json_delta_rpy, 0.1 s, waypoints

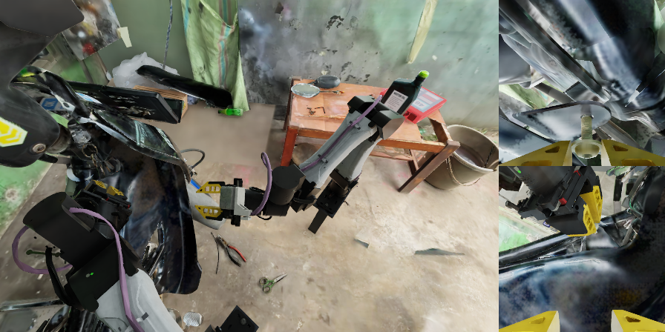R 207 117 692, 76 64 12, 52 -71 49, 26. L 375 240 712, 85 -39 -36, 50 38 78, 14. Camera -28 231 1151, 38 -45 -81, -76 -64 0

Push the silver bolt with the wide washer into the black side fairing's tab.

{"right": {"position": {"x": -0.1, "y": 0.4, "z": -0.8}, "rotation": {"roll": 0.1, "pitch": 0.3, "yaw": 0.3}}, "left": {"position": {"x": 1.5, "y": 1.1, "z": 0.0}, "rotation": {"roll": -0.1, "pitch": -0.3, "yaw": 0.1}, "grip": 0.00}}
